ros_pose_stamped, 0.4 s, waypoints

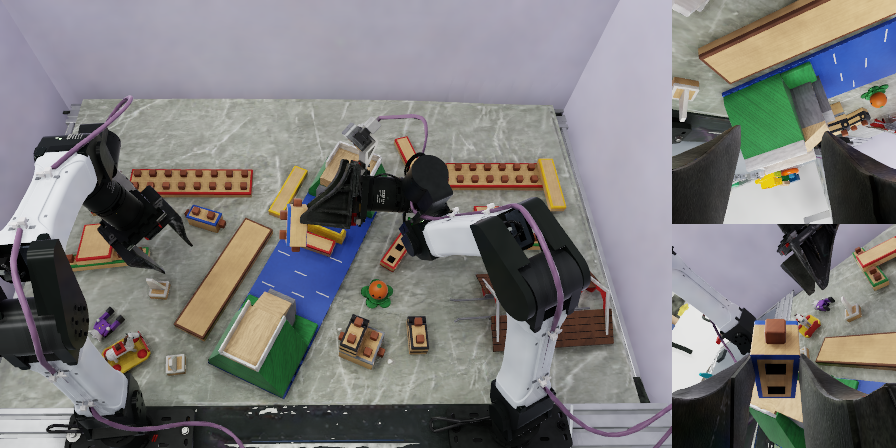R 294 23 224, -2 99 11, 70 9 -71, 31. L 267 253 141, 1 -35 -94, 67 -69 26, 59. Camera -189 9 974, 52 -4 -85, -2 -100 3
right_pose: {position: {x: 0.2941, y: 0.0233, z: 0.2239}, orientation: {x: -0.615, y: -0.260, z: -0.275, w: 0.692}}
right_gripper: {position: 0.0312}
left_pose: {position: {x: 0.2674, y: 0.2528, z: 0.1412}, orientation: {x: 0.918, y: 0.355, z: -0.059, w: 0.166}}
left_gripper: {position: 0.0590}

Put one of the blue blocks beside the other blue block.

right_pose: {position: {x: 0.2941, y: 0.0232, z: 0.2237}, orientation: {x: -0.615, y: -0.259, z: -0.274, w: 0.692}}
right_gripper: {position: 0.0000}
left_pose: {position: {x: 0.2697, y: 0.2125, z: 0.1623}, orientation: {x: 0.940, y: 0.116, z: -0.058, w: 0.314}}
left_gripper: {position: 0.0596}
